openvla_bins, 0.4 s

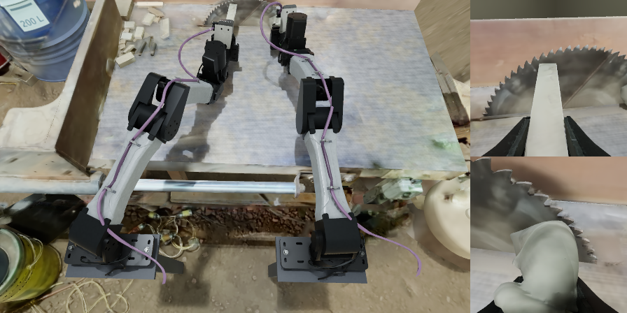R 158 -450 971, -12 -69 71, 99 -11 6, 33. L -26 -407 894, 17 -91 39, 99 16 -5, 23. Camera 726, 0 -41 -91

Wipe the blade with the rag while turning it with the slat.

128 128 128 128 128 128 0 135 119 120 126 129 129 0
